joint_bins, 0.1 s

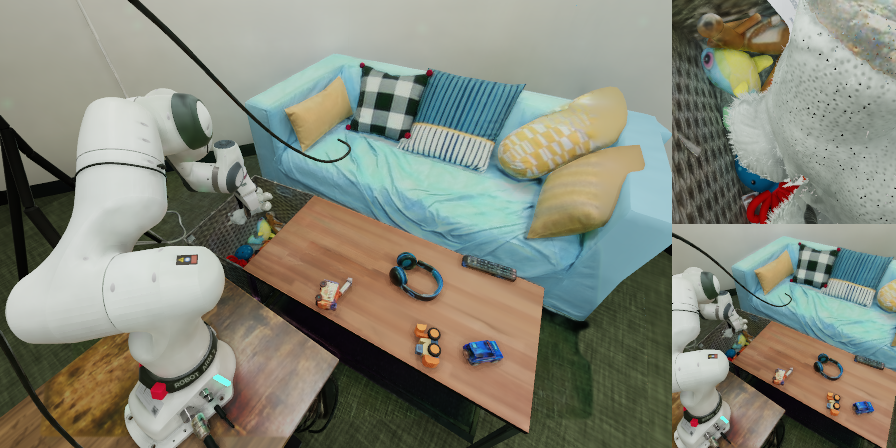R joints 49 59 -7 -94 15 159 88, 483 455 -24, 6 8 -99, -19 -98 -9, 52. Camera 3 -359 820, 56 40 -73, 58 -82 0

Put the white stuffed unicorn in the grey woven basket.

128 136 129 133 126 134 125 135
